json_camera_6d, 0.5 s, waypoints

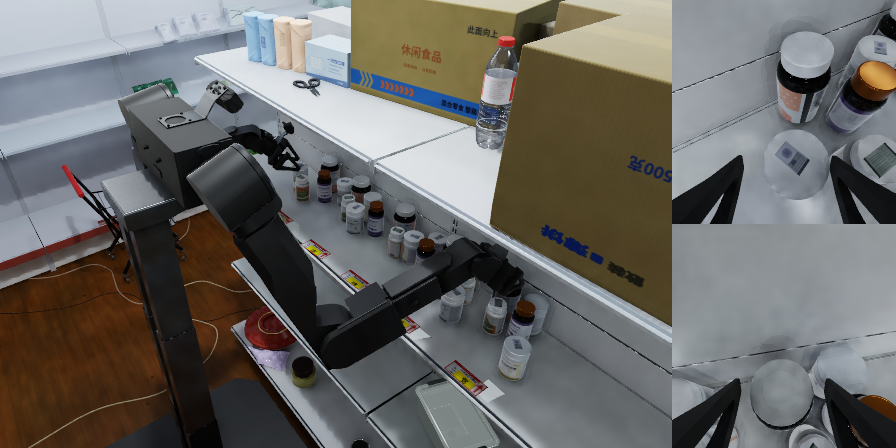R 394 116 1151, 72 29 63, 44 52 -74, 65. L -131 -201 1668, 80 44 41, 11 57 -81, 67. Camera 870, 0 -83 -56
{"right": {"position": [0.394, 0.116, 1.151], "rotation": [0.539, -0.805, -0.248, 0.435, 0.518, -0.736], "gripper": 0.065}, "left": {"position": [-0.131, -0.201, 1.668], "rotation": [0.595, -0.692, -0.408, 0.106, 0.571, -0.814], "gripper": 0.067}}

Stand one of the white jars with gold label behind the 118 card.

{"right": {"position": [0.399, 0.131, 1.164], "rotation": [0.545, -0.804, -0.237, 0.436, 0.514, -0.739], "gripper": 0.066}, "left": {"position": [-0.120, -0.178, 1.677], "rotation": [0.592, -0.701, -0.398, 0.105, 0.556, -0.824], "gripper": 0.068}}
